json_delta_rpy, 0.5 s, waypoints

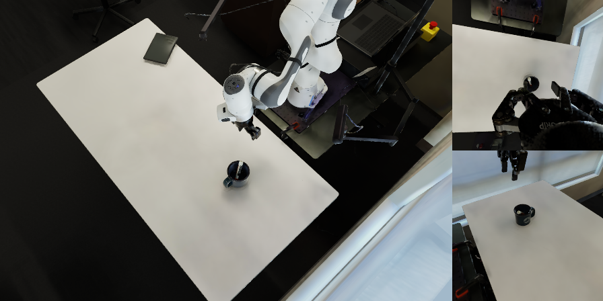R 470 78 320, -15 10 -98, -11 99 12, 66. Camera 1013 548 1587, -30 -33 -89, -74 67 0

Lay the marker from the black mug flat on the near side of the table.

{"arm": {"position": {"x": 32.7, "y": 13.3, "z": -48.7}, "rotation": {"roll": -3.0, "pitch": 4.8, "yaw": 5.5}, "grip": 0.67}}
